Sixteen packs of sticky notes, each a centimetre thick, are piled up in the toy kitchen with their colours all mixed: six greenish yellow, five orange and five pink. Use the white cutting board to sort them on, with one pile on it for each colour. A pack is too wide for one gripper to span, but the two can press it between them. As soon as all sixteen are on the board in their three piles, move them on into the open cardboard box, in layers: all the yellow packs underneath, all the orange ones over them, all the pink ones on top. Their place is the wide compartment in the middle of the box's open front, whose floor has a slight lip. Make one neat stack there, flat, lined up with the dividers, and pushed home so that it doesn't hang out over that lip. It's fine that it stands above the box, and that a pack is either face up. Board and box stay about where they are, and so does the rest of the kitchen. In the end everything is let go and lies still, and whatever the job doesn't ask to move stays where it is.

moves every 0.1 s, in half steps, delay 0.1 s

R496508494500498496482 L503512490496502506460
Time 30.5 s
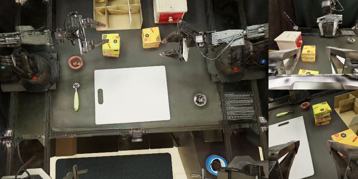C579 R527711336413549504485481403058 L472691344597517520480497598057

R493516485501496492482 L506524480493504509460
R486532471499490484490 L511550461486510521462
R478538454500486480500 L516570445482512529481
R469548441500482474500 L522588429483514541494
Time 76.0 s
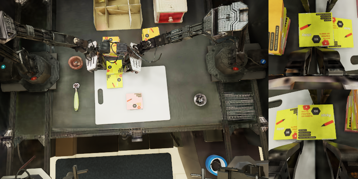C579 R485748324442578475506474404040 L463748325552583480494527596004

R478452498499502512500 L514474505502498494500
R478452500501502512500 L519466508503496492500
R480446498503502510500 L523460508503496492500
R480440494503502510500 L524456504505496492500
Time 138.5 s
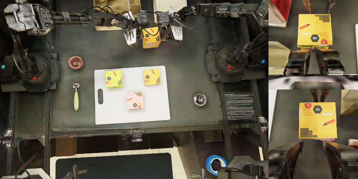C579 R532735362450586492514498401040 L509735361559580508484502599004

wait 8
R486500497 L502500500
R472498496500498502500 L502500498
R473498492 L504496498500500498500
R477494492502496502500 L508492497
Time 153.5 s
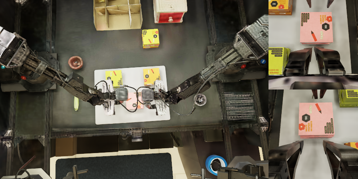C579 R513738281443582497505500400040 L485738282556583505491500600004

R520472546 L501476540
R525476570502498500500 L503484568
R531484609502500498500 L507494611
R538494633 L511502633
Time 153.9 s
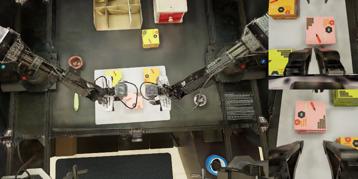C579 R517735289444583496508501400040 L487734290557582504494500600004

R548502656500504496500 L516510654
R553504669 L515518664500494502500
R558506673498504494500 L522510672498492498500
R559506671496508494500 L528502675496490496500
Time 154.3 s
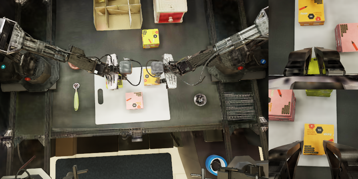C579 R525735316446584496511503401040 L491735316557582504496498600004

R545506616494510496500 L521500616494488496500
R543506612490514497500 L520500606492488497500
R549508614494506496500 L519504610496494498500
R546508634494510496500 L518510630494492500500
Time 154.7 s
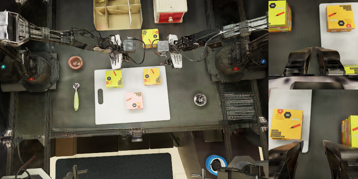C579 R532735337448585495512502401040 L496734336559581503496499600004

R538508629492512497500 L515514634494490500500
R534516601494508498500 L514516605494492498500
R528518582494506498500 L511520585496494498500
R519516560 L507520561
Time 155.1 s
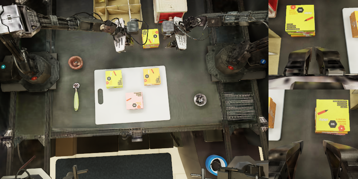C579 R537737356449586495509499400040 L499736355560580503493501600004

R513514543 L504520546
R508512527 L504514528
R503508518 L503510518
R481504509 L519508514
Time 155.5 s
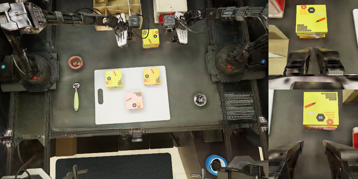C579 R539739361449586494508498400040 L500738360560580503492502600004

R463504505 L537506513
R460504501 L539504511
R466506497 L532506507
R476504498 L524504500
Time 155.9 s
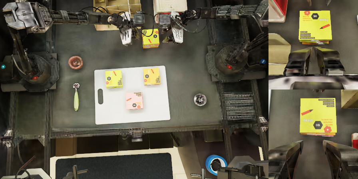C579 R533739361450586494508498400040 L506739363560580504491502600004

R482504499 L518504497
R490502501 L510504499
L504504498
hold
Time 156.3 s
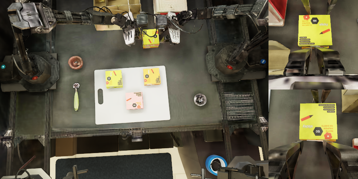C579 R530740361450586494508498400040 L509740363560580504492501600004

hold
hold
hold
hold
hold
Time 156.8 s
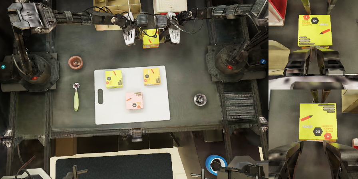C579 R530740361450586494508498400040 L509740363560580504491502600004

hold
hold
R492500499502500500500
R480500496 L502498498
R478496496502498502500 L506494498500500498500
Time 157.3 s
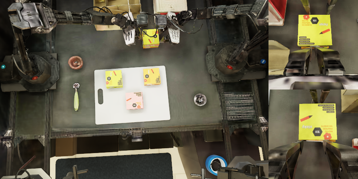C579 R530740362450586495507498400040 L508740362560580504491502600004

R480492494 L510492495502502496500
R485486489502496504500 L516472495503502492500
R487482485502496506500 L523458492505502490500
R483466489504496506500 L521446492505502488500
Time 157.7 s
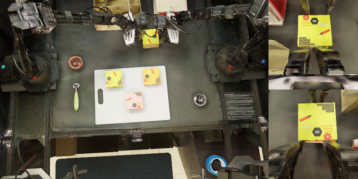C579 R529741362450587495507498400040 L508740362560580504491502600004

R475450492503496508500 L519434491505504490500
R466440479503496510500 L504434478503502492500
R458438471503496510500 L489436467502500494500
R438452447503496510500 L472450444
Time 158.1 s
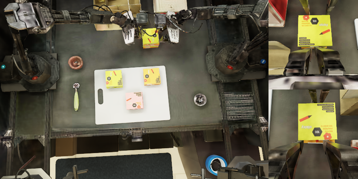C579 R528735360449586495505498400040 L507735361560580504491502600004

R425466428505494512500 L458468426502504498500
R409476408505494514500 L443482407
R398476398505496516500 L432488398502502500500
R391476385503496516500 L423490390502500500500
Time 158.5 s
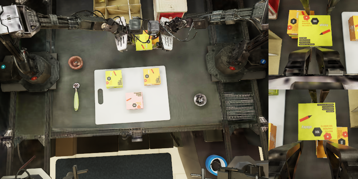C579 R519734349448585495505498400040 L498733350558581503491502600004

R385470382503496518500 L417490385502502500500
R383468386504494520500 L419492387504504500500
R384466390504494520500 L418494391504506500500
R394466399502494520500 L425496404504506502500
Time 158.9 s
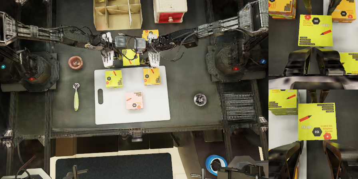C579 R502734327444583496504497400040 L481733328554584504489503599004

R401464410502496520500 L431500412504506502500
R412462427502496520500 L443498429504504502500
R421460438503496518500 L451500438504506500500
R433462455503496516500 L463502457504504500500
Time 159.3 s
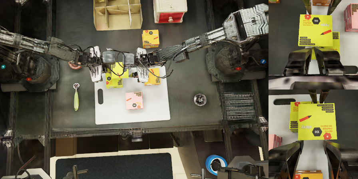C579 R490735313441581496504498400040 L469732314552585504489502599004

R445462463501496514500 L472502468
R454464478501498514500 L483506483502504500500
R459466487501498514500 L489510491
R468472495501498514500 L496512498
